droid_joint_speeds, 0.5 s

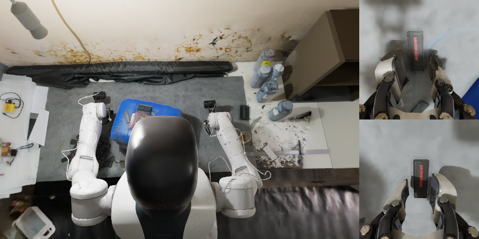R joints -70 -63 68 -87 -62 15 73, 426 -261 16, 27 3 -96, 8 -100 -1, 33. L joints 57 -65 -72 -60 57 5 -64, 499 371 20, 29 3 -96, 7 -100 0, 33. Camera 11 -43 1351, 31 -2 -95, -3 -100 1

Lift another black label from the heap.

[-0.03, 0.24, -0.01, -0.44, 0.13, 0.21, 0.27, 0.72, 0.17, 0.21, -0.21, -0.44, -0.07, 0.42, -0.48, 0.71]
